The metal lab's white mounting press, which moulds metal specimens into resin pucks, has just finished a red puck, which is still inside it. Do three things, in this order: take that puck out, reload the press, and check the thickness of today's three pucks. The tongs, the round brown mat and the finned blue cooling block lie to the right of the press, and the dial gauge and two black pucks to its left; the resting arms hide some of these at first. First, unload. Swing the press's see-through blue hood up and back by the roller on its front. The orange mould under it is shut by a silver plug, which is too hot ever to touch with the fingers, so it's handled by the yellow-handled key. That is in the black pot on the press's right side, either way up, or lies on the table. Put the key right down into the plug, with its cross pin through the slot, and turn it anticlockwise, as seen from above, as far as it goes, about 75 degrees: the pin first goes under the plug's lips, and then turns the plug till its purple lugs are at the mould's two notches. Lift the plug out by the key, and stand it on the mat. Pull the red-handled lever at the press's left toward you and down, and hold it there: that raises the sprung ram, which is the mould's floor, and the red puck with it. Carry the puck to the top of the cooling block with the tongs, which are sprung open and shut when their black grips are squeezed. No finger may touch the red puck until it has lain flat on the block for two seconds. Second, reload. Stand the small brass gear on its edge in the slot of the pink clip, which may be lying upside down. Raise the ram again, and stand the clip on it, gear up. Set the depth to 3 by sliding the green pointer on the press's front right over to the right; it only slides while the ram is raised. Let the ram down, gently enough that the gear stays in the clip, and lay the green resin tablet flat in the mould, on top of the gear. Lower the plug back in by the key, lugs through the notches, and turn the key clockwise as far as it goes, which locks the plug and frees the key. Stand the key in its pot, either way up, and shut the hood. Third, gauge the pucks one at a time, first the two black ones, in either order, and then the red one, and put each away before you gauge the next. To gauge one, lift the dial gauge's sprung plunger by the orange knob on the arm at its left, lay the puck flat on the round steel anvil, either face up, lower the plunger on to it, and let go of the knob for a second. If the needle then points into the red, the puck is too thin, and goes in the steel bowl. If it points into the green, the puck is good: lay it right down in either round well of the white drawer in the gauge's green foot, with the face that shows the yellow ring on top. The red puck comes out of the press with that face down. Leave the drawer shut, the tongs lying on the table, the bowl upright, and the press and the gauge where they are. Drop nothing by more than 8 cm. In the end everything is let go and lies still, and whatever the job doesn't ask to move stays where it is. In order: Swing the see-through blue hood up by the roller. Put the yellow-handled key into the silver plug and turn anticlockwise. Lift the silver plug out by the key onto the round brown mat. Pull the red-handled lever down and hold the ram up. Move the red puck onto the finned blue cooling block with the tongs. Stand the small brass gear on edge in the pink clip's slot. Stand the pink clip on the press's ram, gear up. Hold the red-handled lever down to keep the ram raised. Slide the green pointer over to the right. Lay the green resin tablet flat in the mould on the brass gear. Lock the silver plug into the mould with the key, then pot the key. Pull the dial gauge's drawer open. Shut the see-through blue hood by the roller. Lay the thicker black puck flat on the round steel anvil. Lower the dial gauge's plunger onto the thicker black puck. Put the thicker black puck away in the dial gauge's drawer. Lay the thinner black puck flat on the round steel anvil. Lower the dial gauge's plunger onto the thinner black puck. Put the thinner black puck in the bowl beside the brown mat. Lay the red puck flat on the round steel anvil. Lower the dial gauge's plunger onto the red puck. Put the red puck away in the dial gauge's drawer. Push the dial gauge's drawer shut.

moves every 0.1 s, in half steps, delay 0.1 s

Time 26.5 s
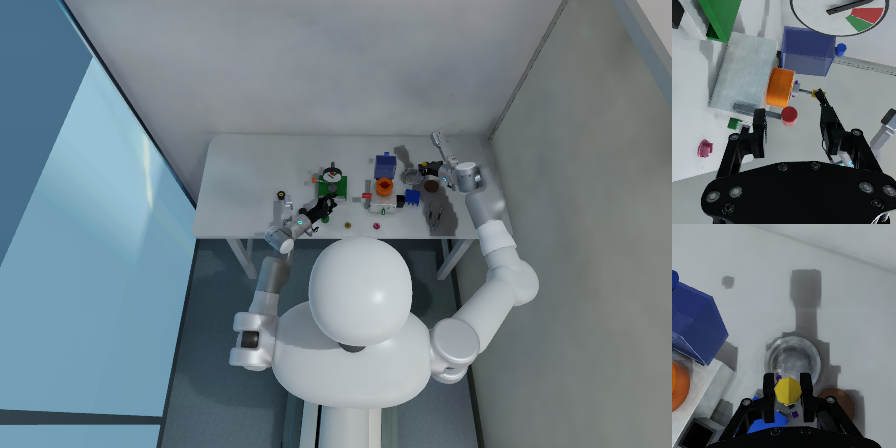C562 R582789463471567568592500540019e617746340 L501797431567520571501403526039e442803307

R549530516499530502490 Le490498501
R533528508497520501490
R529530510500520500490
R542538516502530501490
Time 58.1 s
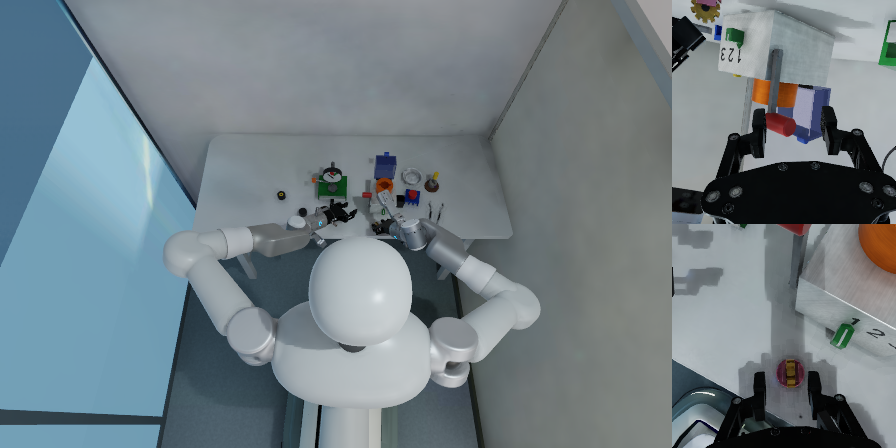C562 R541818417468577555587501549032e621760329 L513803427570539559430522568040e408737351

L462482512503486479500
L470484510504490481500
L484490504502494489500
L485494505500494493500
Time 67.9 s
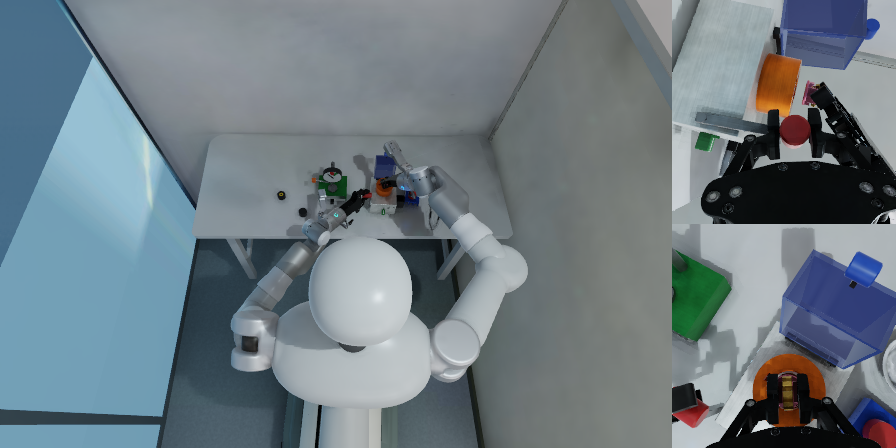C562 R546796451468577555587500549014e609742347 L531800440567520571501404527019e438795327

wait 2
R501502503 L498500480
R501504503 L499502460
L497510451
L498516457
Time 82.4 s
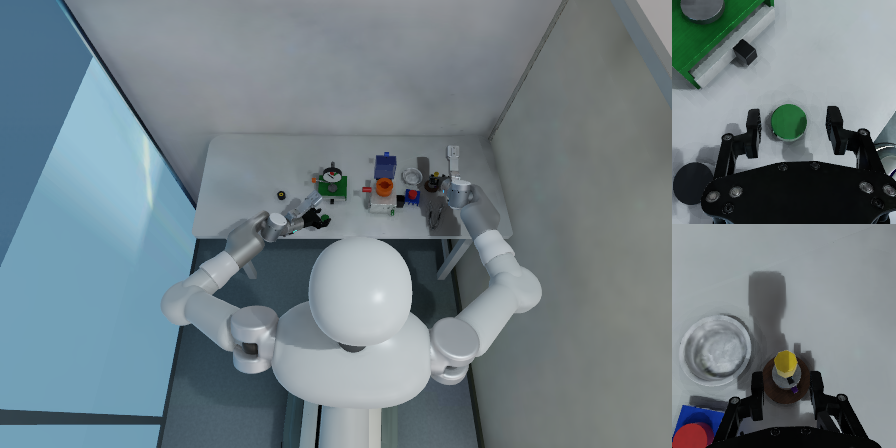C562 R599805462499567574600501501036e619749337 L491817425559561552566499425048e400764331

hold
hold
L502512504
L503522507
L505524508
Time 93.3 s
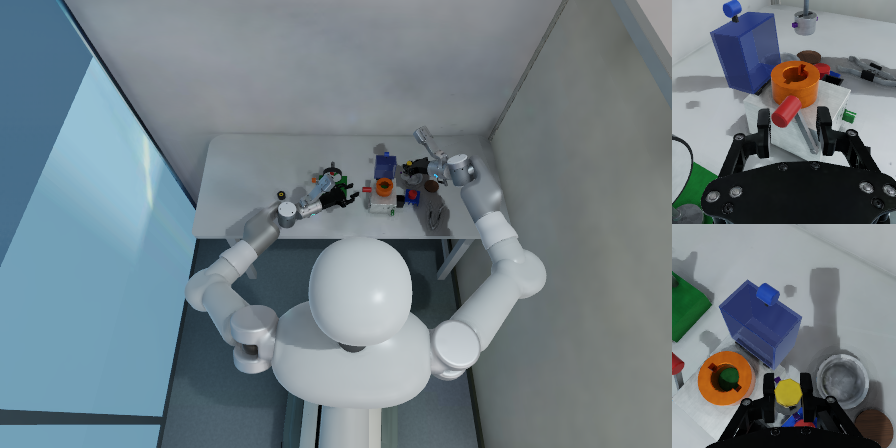C562 R561777456453567557577500564019e616735343 L519789436586514549549499413033e413770341

R448472485500472500490 L498500503
R445482483501470498490 L498502503
R460486490501480498490 L498500503
R478508494500486500490
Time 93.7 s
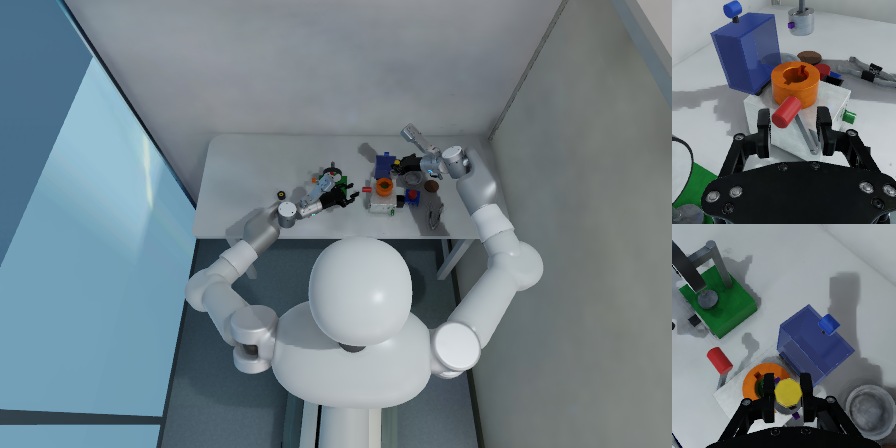C562 R551774452443568547564500577019e612732346 L518789437586514549550499413033e413770341

R481522496502486501490
R483528494500488500490
R485522493498490499490
R489518496500492500490
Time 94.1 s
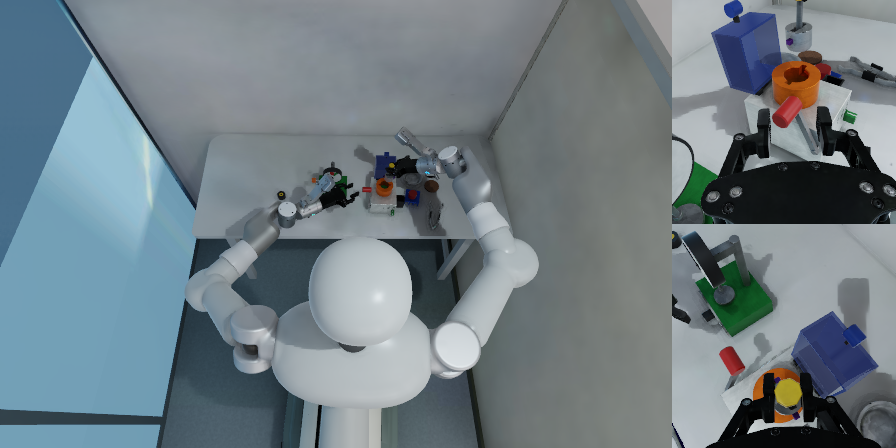C562 R547778451439567542556500583019e610732347 L518789437586514549550499413033e413769341

R492514498500494500490
R492514498498494499490
R494508499
R498510499
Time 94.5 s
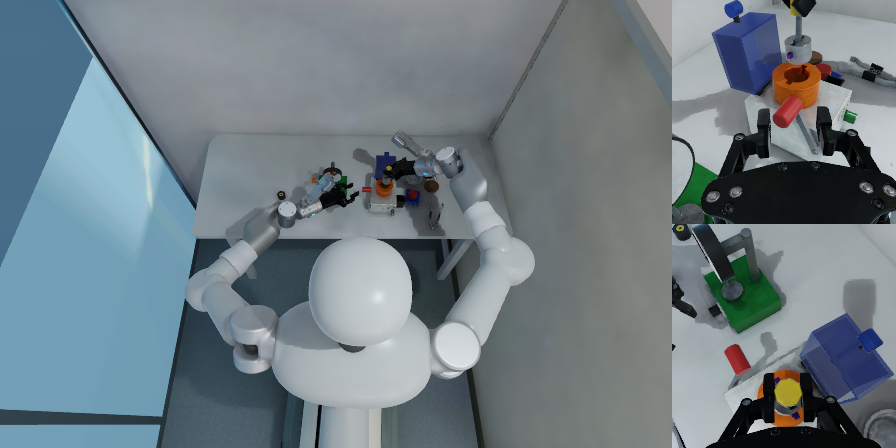C562 R545780451438568539553500585019e608733348 L518789437586514549550499413033e413769341

R500512500
R500514500
R500508500
hold
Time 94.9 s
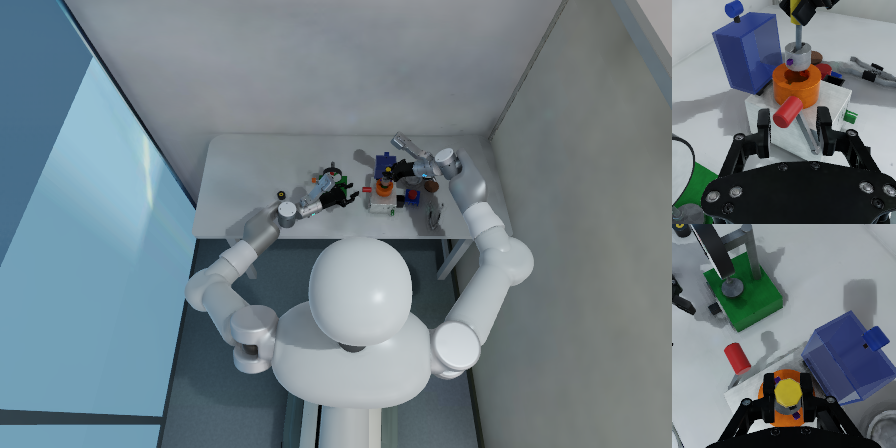C562 R545782451438568539553500585019e608733349 L518789437586514549550499413033e413769341

hold
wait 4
R502504501
R502508501499502502490
R503510502499504502490
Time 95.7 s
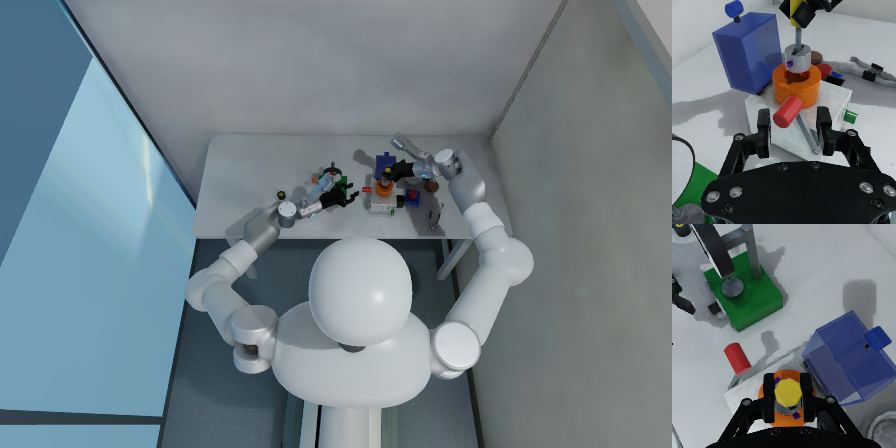C562 R545783451437567539553500585019e608734348 L518789437586514549550499413033e413769341

R503510502500506500490
R500510500
R498510499
R500510500
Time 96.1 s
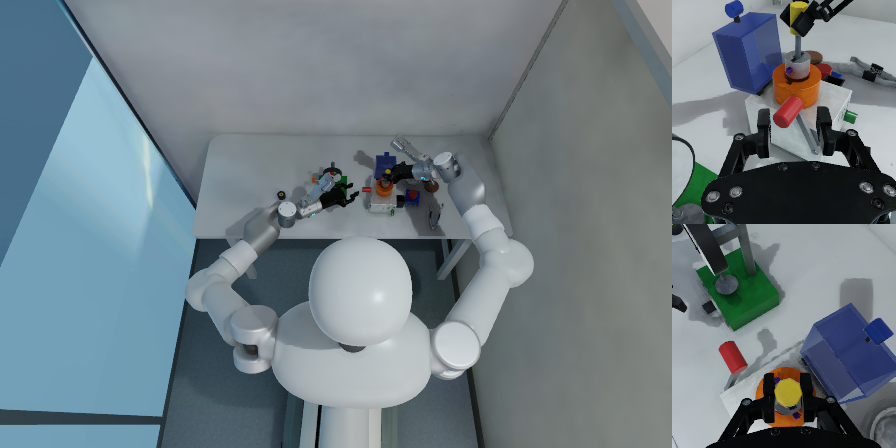C562 R545786451438568541555500583019e609735348 L518789437586514549550499413033e413769341

R499512502
R499514502
R500514500
R500508500
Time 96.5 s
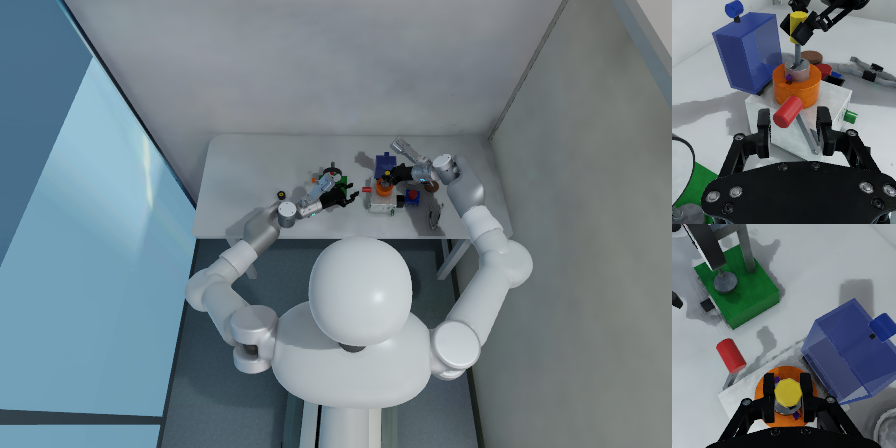C562 R545788451438567541555500583019e608736348 L518789437586514549550499413033e413769341

R500508500500490500490
R500510500500482500490
R502512504500492500490
R502512504500502500490
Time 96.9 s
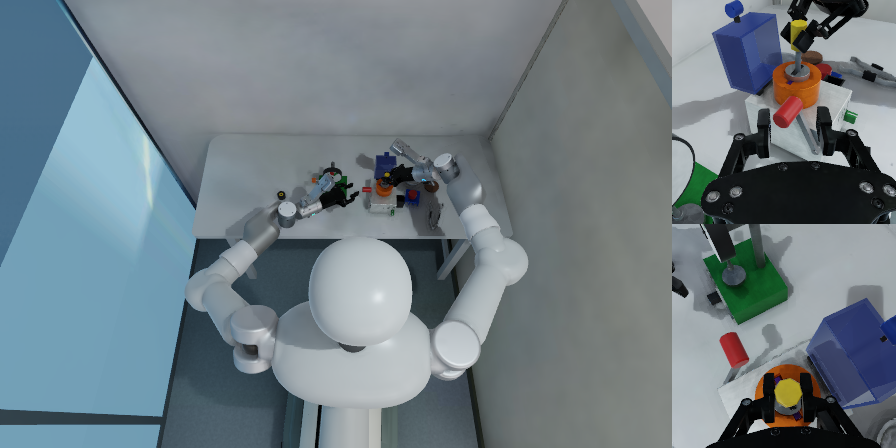C562 R545790451435567536549500587019e606737350 L518789437586514549550499413033e413769341

R500512500
R501506498
hold
hold
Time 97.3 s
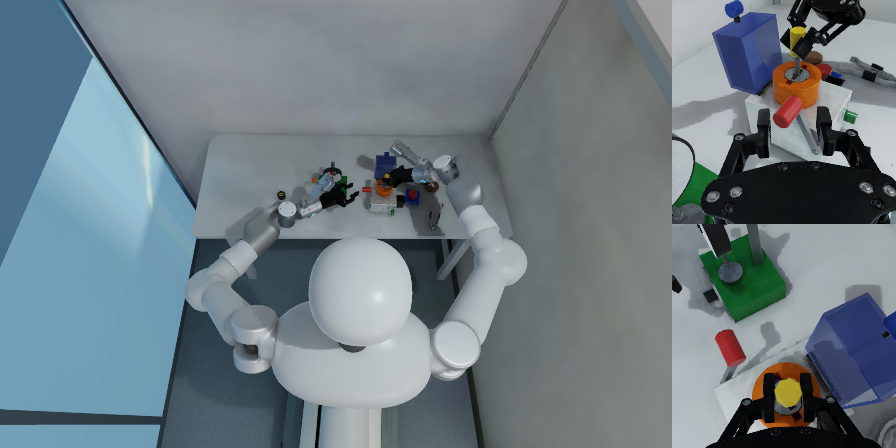C562 R545792451436567537550500587019e607738349 L518789437586514549550499413033e413769341

hold
R501498503500518500490
R501498503500534500490
R501500498500534500490
R501500498500534500490
R501498498500534500490
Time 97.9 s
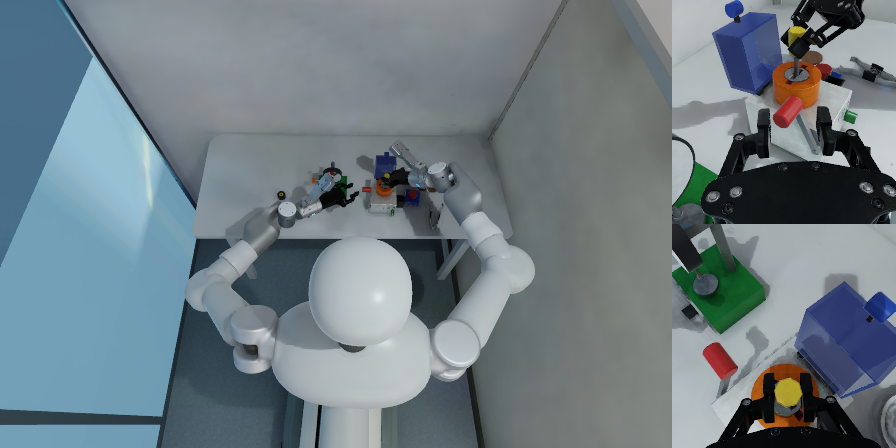C562 R546792452448567552571501570019e612741345 L518789437586514549550499413033e413769341

R501498498500534500490
R501500498500534500490
R501500498500536500490
R501500498500536500490
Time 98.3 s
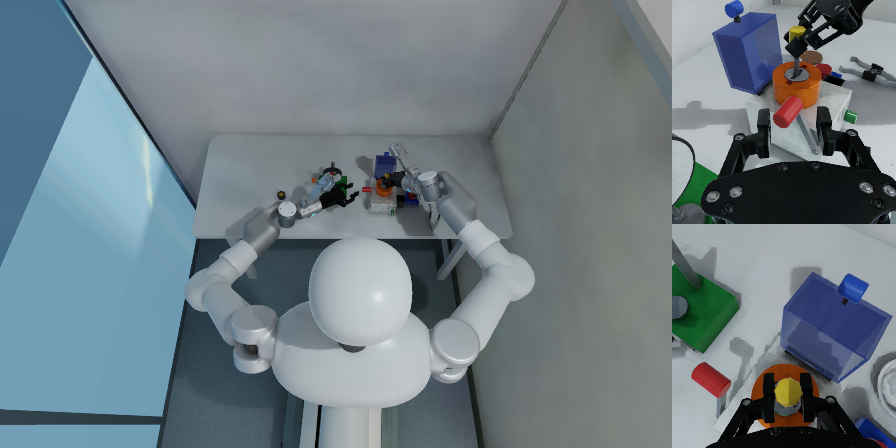C562 R546791452464567564587501548019e613747343 L518789437586514549550499413033e413769341

R498500499501534498490
R498502499501534498490e475546503
R500502500500534500490e469546505
R500502500501534503490
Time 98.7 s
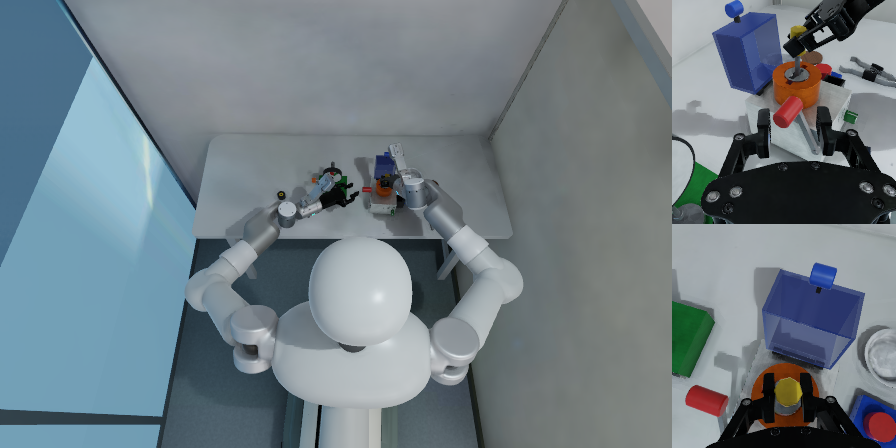C562 R547791452483567572597500524019e609754344 L518789437586514549550499413033e413769341

R500500500502536501490
R500500500500536500490
R498500499500534500490
R499502502500530500490
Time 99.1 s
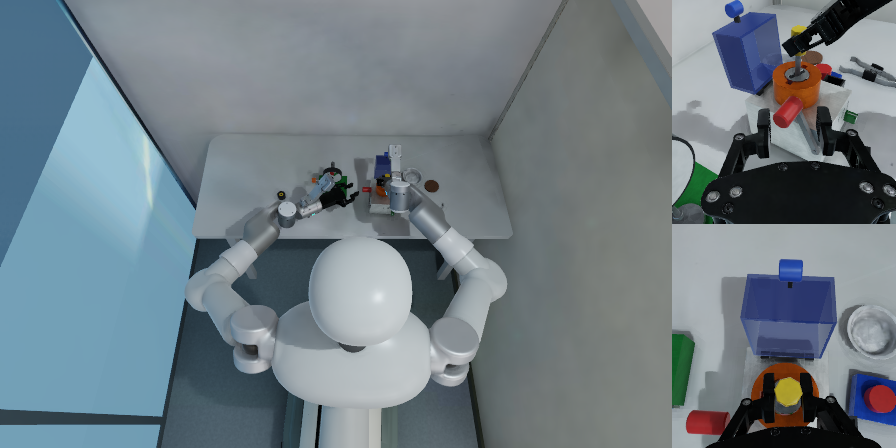C562 R548791452502567574600500497019e601759346 L518789437586514549550499413033e413769341

R499502502499524502490
R500502500499522502490
R498500499500522500490
R499500502500524500490
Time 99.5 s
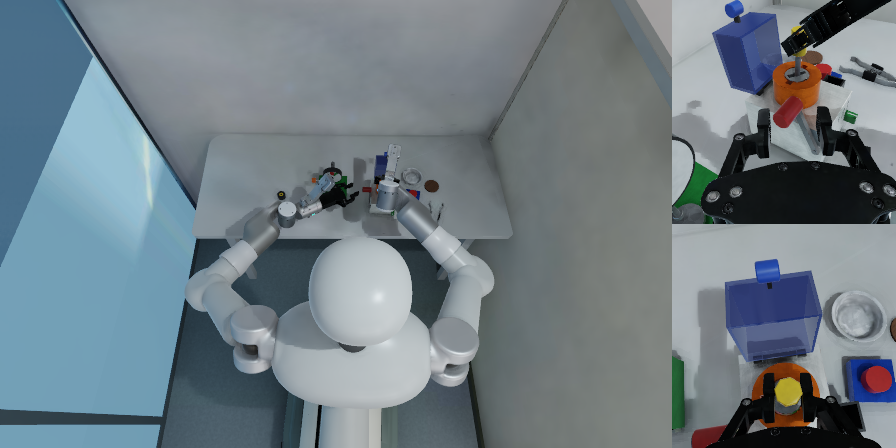C562 R548792451515567573598500479019e595761349 L518789437586514549550499413033e413769341

R500500500500500500490
R500500500500500500490
R503500499500506500490
hold
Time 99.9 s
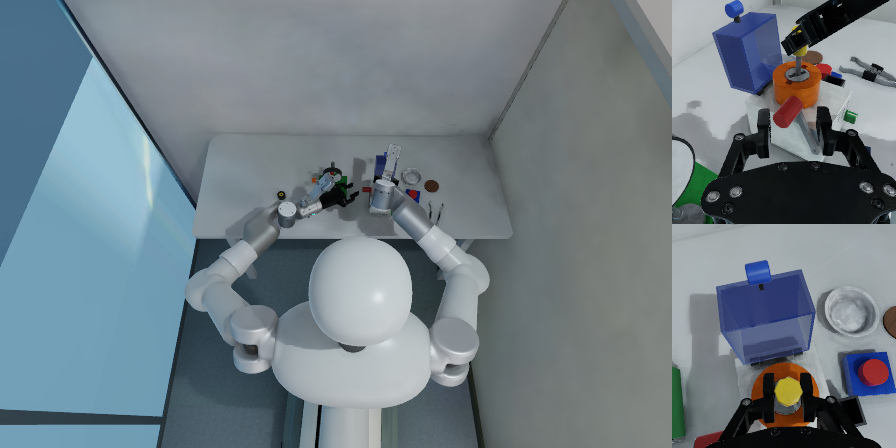C562 R548791451519567572597500475019e592762350 L518789437586514549550499413033e412769341

hold
hold
R500476500 L490514501495486504500
R500452500 L480526502488472509500
R519448492 L481530493483470509500
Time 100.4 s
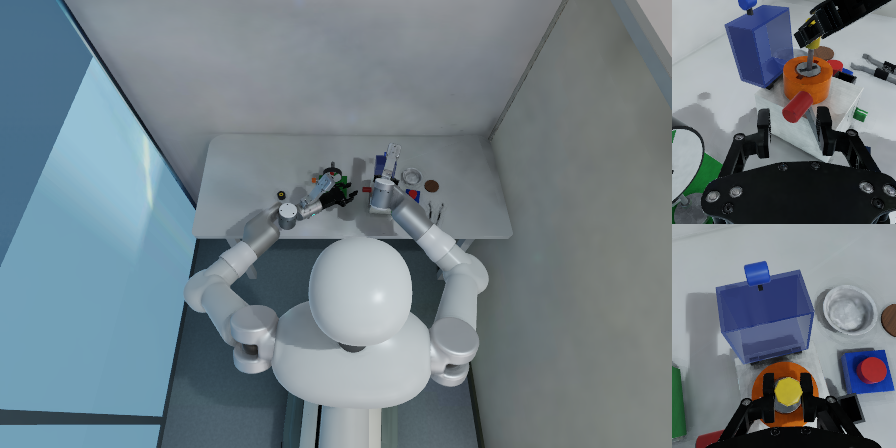C562 R548788451518568571597500475019e594759350 L516792438579520558559497420033e411770340

R536460482503502499490 L481526493483470509500
R556486473e569452486 L484526492485472510500
R564496471503504495490 L485522493486476508500
R549508473 L491516495491482504500
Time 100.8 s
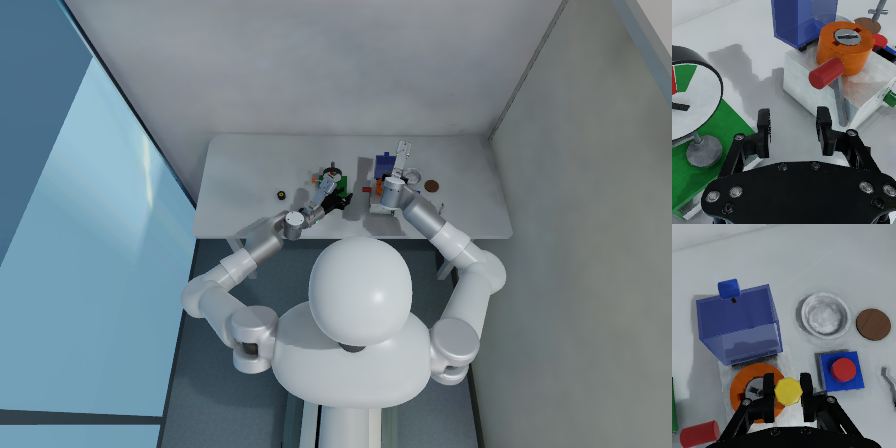C562 R558783446520567572596501473019e603754348 L510798438563532571576494436033e410772337

R533534480 L491518495490480505500
R525558485e529504480 L487526494484474507500
R515548486e518494490 L496512495491484504500
R507532492 L496514495491482504500
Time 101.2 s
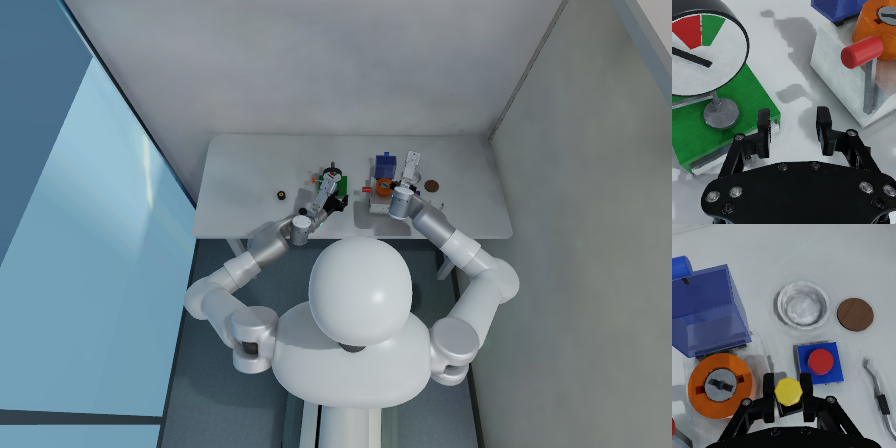C562 R564792443521567571596500472019e609755344 L508801438550541577585493448033e413775337

R500532500 L483524497486472508500
R501528498 L488528493483470509500
R503512499 L486526496483470509500
Re501480505 L490522497484472507500
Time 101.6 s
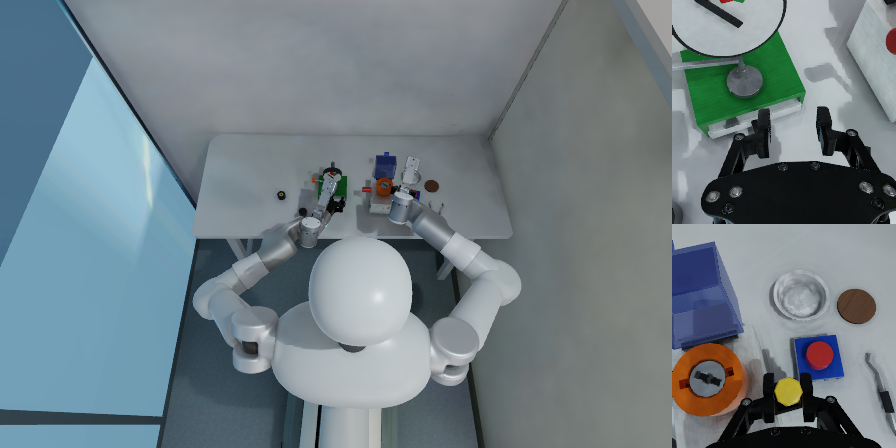C562 R563796443520567571596500472019e610755343 L502807438528553580595495471033e419779338

Re502476508 L490520497487476506500e545528504
R503496502 L495518497491482504500e538524499
L499512497495490501500
L499510497495492501500
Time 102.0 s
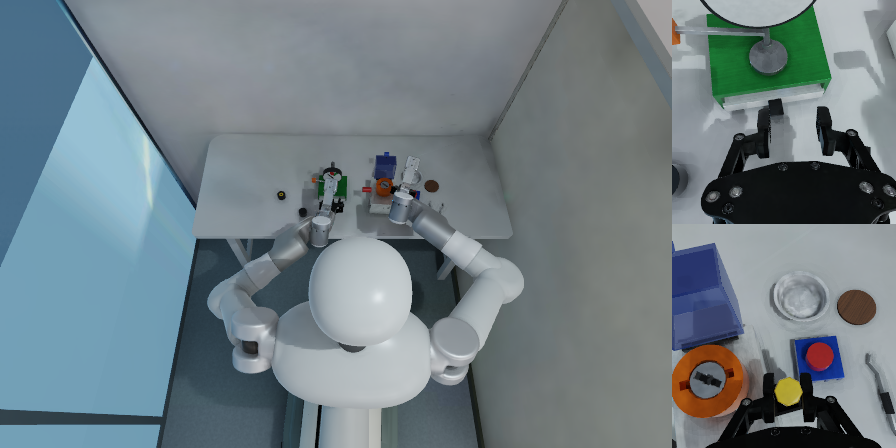C562 R563796443520567572596500472019e610752343 L500810438514559579599497484033e426783339

L494512499493488503500
Re502474508 L494512499493488503500
Re502472508 L494512499493488503500
R503496502 L494512499493488503500
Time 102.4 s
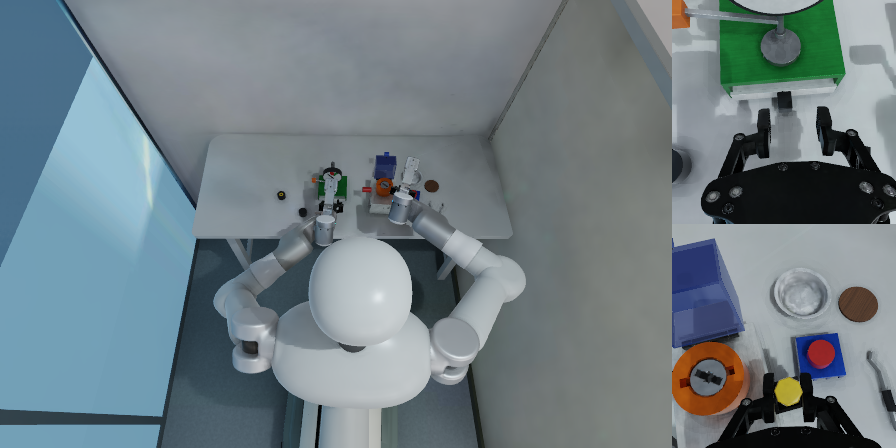C562 R564796443521567572596500472019e611751344 L497813438505563578600499494033e430784340

L501508498496494502500
hold
hold
hold
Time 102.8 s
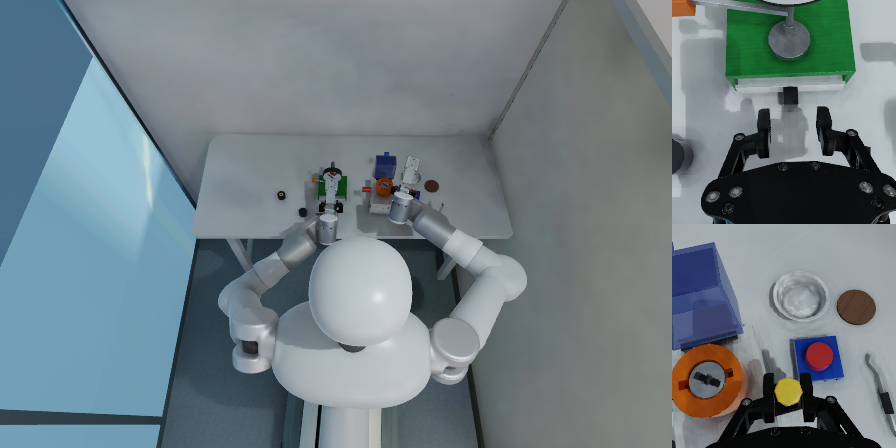C562 R564796443521567571596500472019e611750344 L497814438503564577600500497033e432785340

hold
hold
hold
hold
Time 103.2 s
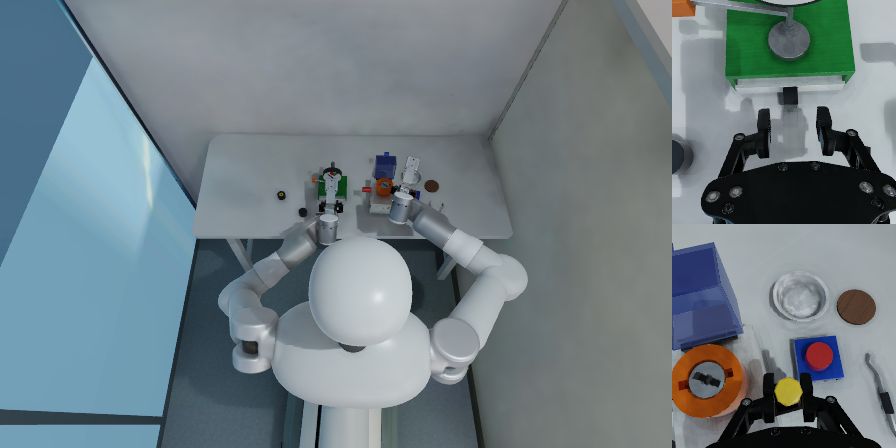C562 R564796443521567572596500472019e611749344 L498814438503564577600500497033e432785340

R500506500
R500512500
R501512498
R501514498
R500516500e497488505
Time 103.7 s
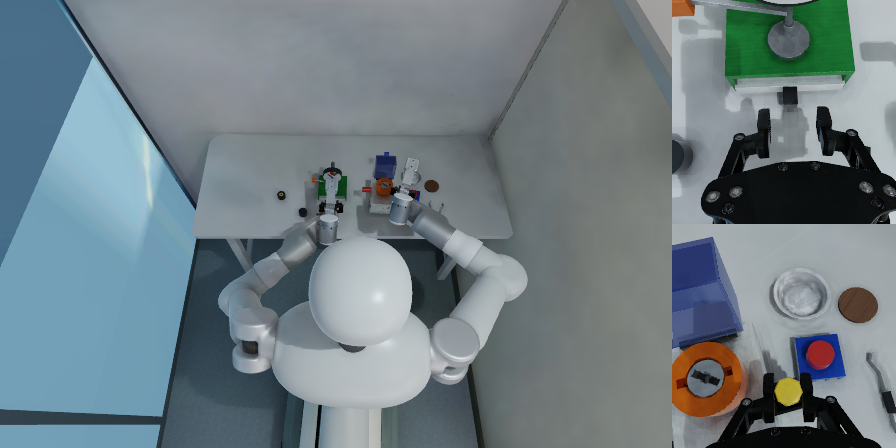C562 R563798443520567572596500473019e611749344 L498814438503564577600500497033e432785340

R500514500e499484506
R503508502
R503512502
R503512499
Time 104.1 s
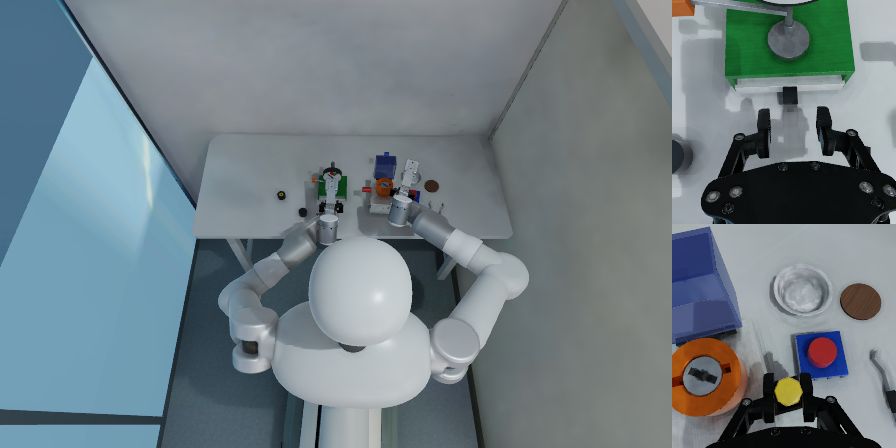C562 R563800443520567572596500473019e611748344 L498814438503564577600500497033e432785340

R501514498
R500516500e496492507
R500514500e496488507
R503508499503502502490
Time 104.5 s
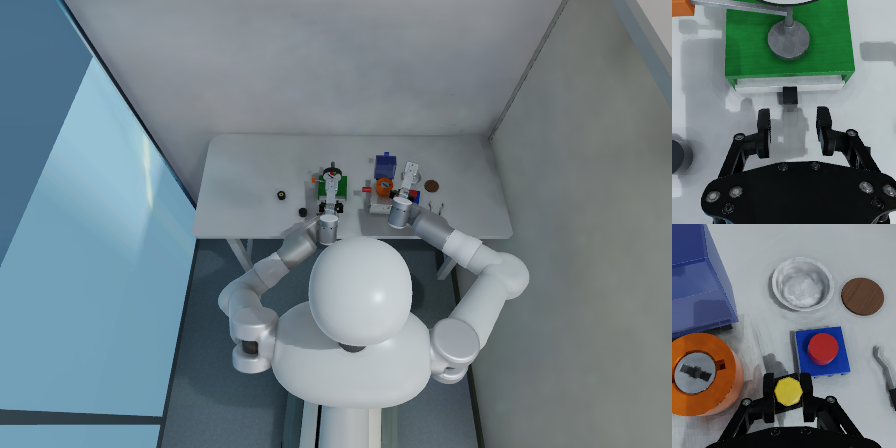C562 R564803443520567571596500472019e611748344 L498814438503564577600500497033e432785340

R503510499506502506490
R503514495
R504512493506500506490
R506510494510500511490
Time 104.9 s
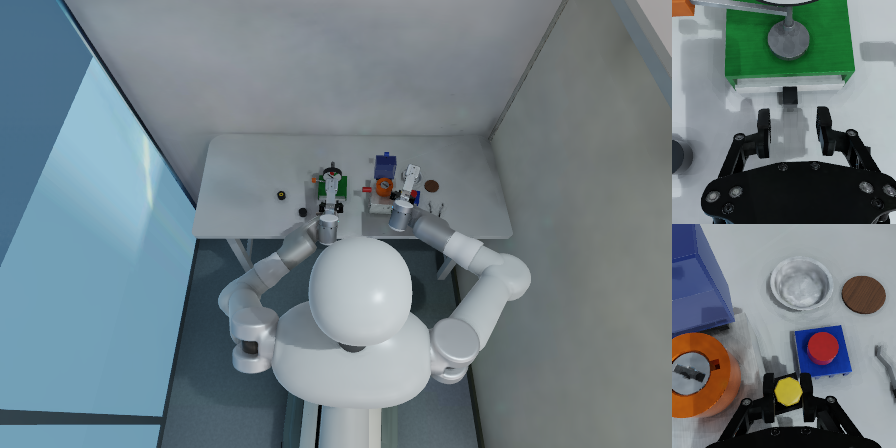C562 R564804442518564575596506472019e613749343 L498814438503564577600500497033e432785340

R509512494506500509490
R507512492508500510490
R504510493511500513490e520502482
R507512492506500509490e515500486
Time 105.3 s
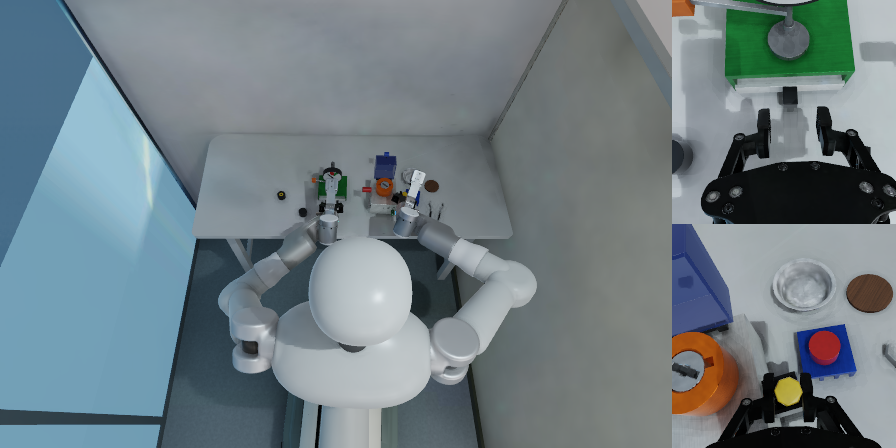C562 R565806441513560579595516472019e616750339 L498814438503564577600500497033e432785340

R505506496503500502514
R501502498500500500511
R498502499500500500508
hold
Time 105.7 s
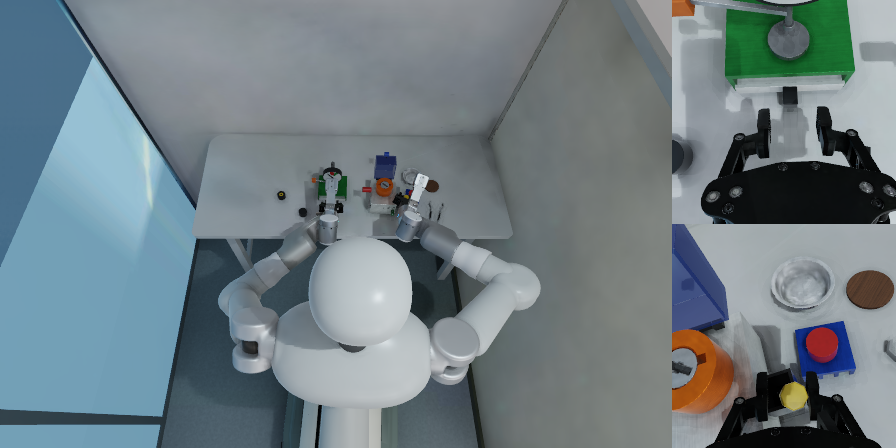C562 R566807441512559580595518473029e618750338 L498814438503564577600500497033e432785340

hold
hold
hold
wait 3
R500480493 L500524516
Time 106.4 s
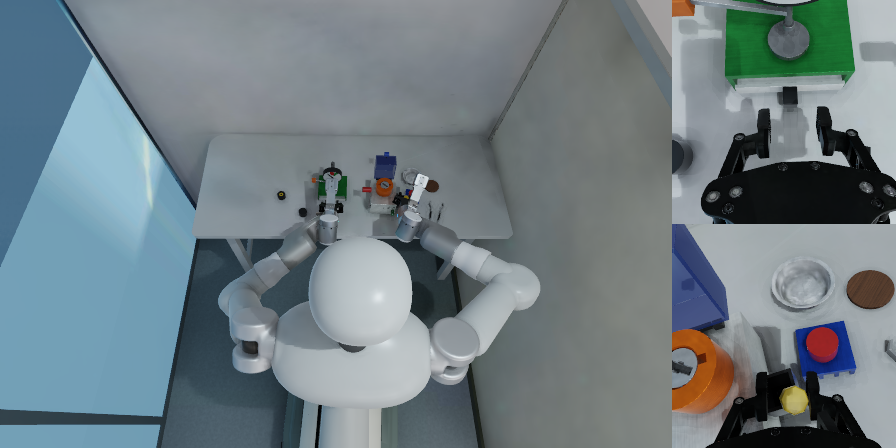C562 R566807441512559580595518473029e618750338 L498814438503564577600500497033e432784340

R498460487 L501550533
R500462493 L502540524
R490462517500494496508 L502526515
R478454536500492493508 L506524518
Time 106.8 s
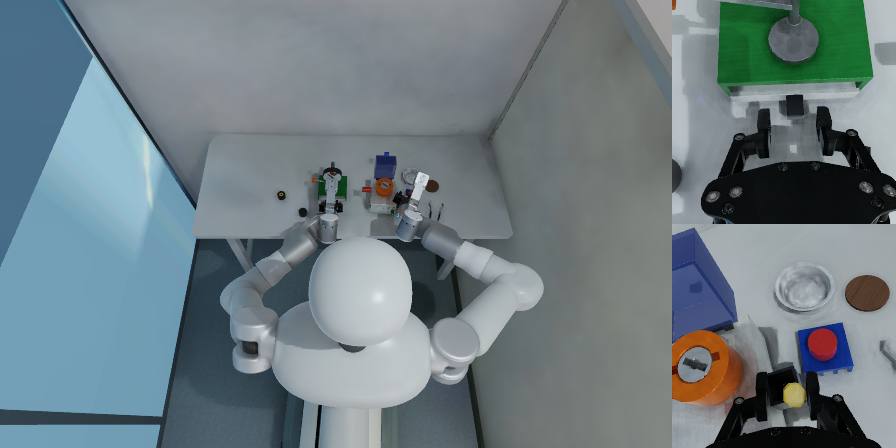C562 R564801440512560579595515474032e618747339 L497821443502564577600500497033e434784341

R474444547503492495505 L504528516
R476450548501490494500 L504514509
R473452552501490494500 L503504502
R471450555502490492500 L504500500
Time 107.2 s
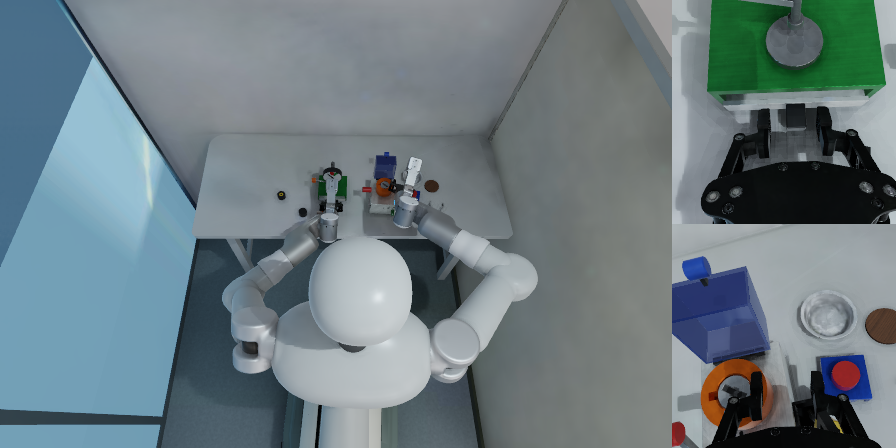C562 R559791449509559580598511482037e613744344 L497825445502564577600501497033e435784342

R485468533500494496500
R485470533502496497500
R478464545501492494500
R470454554501490491500
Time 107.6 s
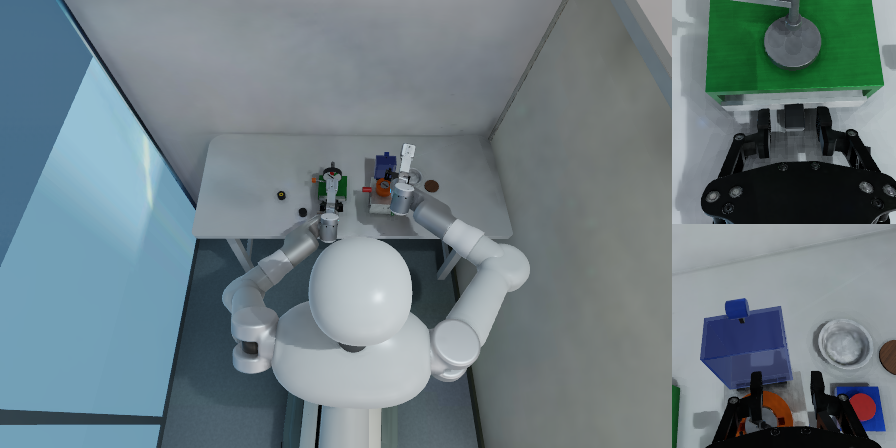C562 R553785457506558581599506488037e607740348 L498825445502564577600500497033e435784342

R487470534501494494500
R486492531502494497500
R486508538500494496500
R484506537500494496500
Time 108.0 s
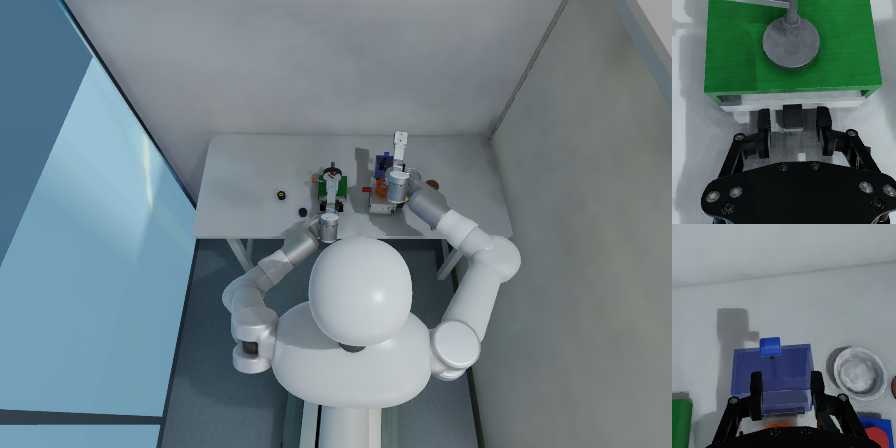C562 R549782465504558582600502493037e601738352 L498825445502564577600500497033e435784342

R490504532500496496500
R495502520
R498504515 L500500500500498500473
R502508515 L500500500500498500473
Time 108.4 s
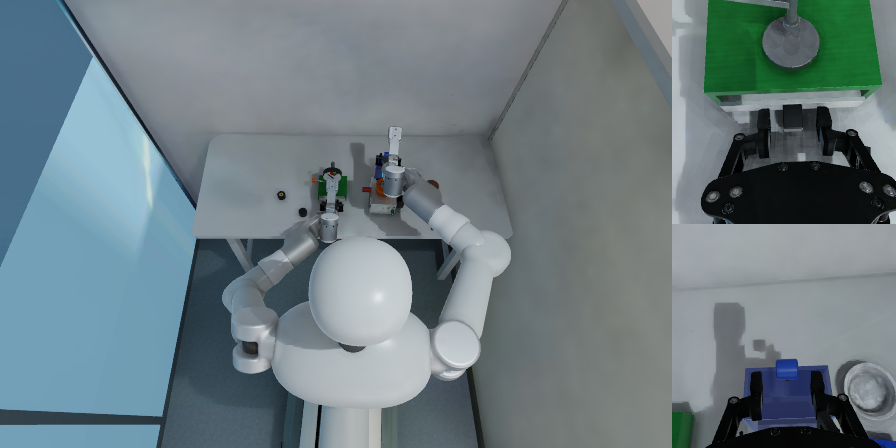C562 R548783470504557582600501495037e596738355 L498825445503564577600500497023e435784342

R503510514 L497500501500498500484
R502510513 L498500499500500500494
R502508513 L498500499500500500494
R502510513 L497500501500500500493
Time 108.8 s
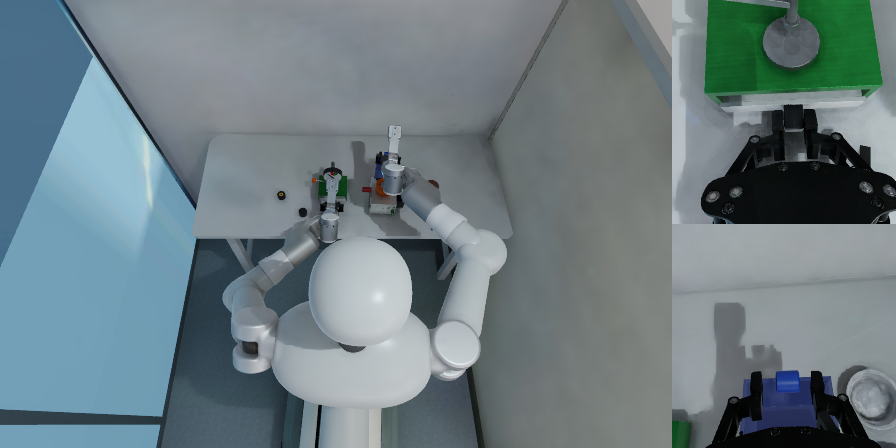C562 R548785473504557582600501495037e594739356 L498825445502564577600500497014e435784342

R503510511e490512501
R501506505498498499477
R499502502500498500477
R499498502500500500486
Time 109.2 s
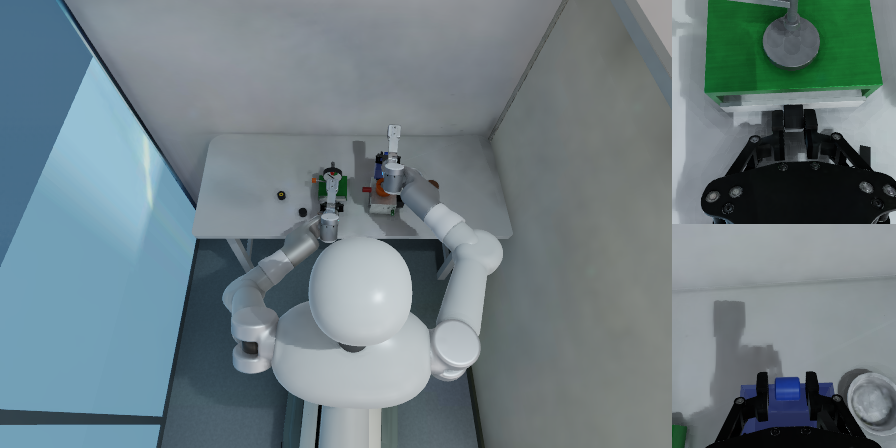C562 R548786474504557582600500496019e592740356 L498825445502564577600500497014e435784342

hold
hold
hold
R500498500500500500506
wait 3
R501490475 L500500477
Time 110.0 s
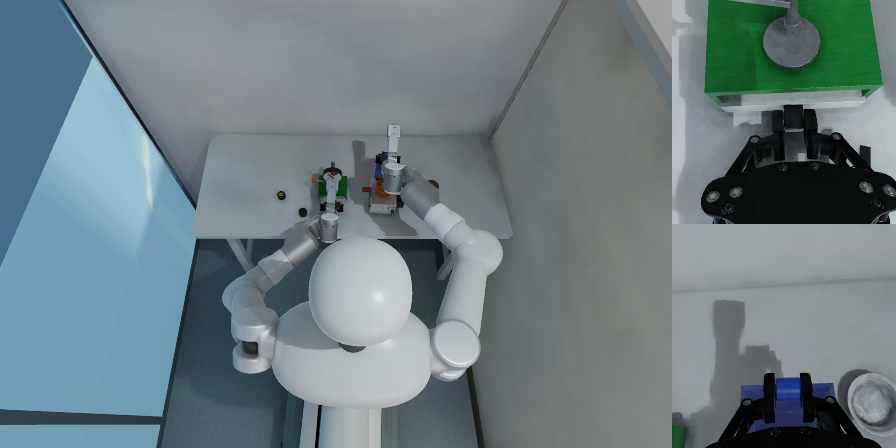C562 R548786474504558582600500495019e594740355 L498825445502564577600500497014e435785341

R498482450 L499500455
R497484440 L499500443
R498490438 L499500443
R498500438 L499500443
